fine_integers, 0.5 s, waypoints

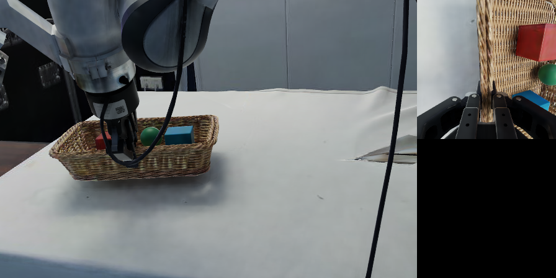R 606 140 72, 8 -33 -94, 22 -91 34, 13. Camera 244 770 388, 31 -87 -38, -95 -29 -9
60635,13978,7238,27769,3366,607,1329

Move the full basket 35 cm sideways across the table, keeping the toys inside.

60634,15413,4743,27811,3342,514,6
